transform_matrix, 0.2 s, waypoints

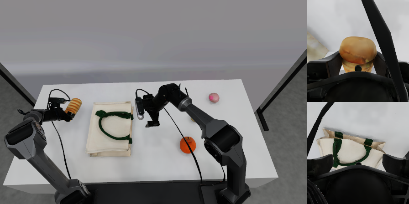R 337 36 241, 8 43 -90, -97 -18 -17, 98. L 436 487 97, 54 -15 -83, 29 96 1, 56. Camera -104 -16 994, 57 2 -82, 0 -100 -2
right matrix: 0.240 -0.968 0.078 0.337 -0.882 -0.184 0.434 0.036 -0.406 -0.173 -0.898 0.241; gripper: 0.098
left matrix: -0.790 0.291 0.539 0.436 0.247 0.957 -0.155 0.487 -0.561 0.011 -0.828 0.097; gripper: 0.056

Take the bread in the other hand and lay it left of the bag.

right gripper: 0.099
left matrix: -0.815 0.179 0.552 0.443 0.143 0.984 -0.108 0.504 -0.562 -0.009 -0.827 0.062; gripper: 0.049
